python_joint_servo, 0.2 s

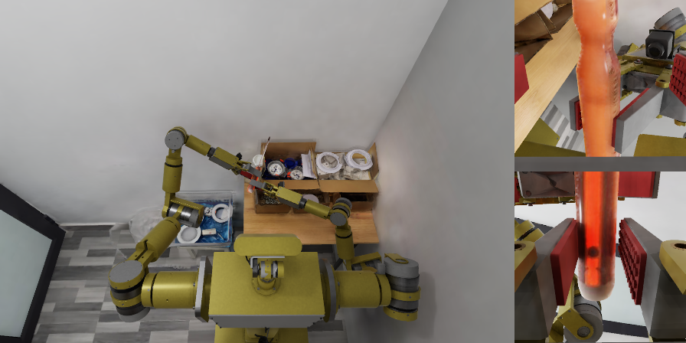R joints 126 -88 -103 -112 60 68 50, 414 34 295, 46 89 -7, 22 -19 -96, 25. L joints -148 -105 100 -84 -70 110 -32, 447 27 302, -22 -85 -48, -42 -36 83, 83. Camera -183 30 1258, 56 -1 -83, 0 -100 0
right.servo_j([2.196, -1.539, -1.797, -1.949, 1.039, 1.188, 0.877])
right.gripper.move(0.025)
left.servo_j([-2.590, -1.827, 1.746, -1.458, -1.227, 1.924, -0.555])
left.gripper.move(0.083)

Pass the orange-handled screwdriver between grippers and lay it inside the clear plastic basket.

right.gripper.move(0.014)
left.servo_j([-2.590, -1.827, 1.746, -1.459, -1.227, 1.924, -0.554])
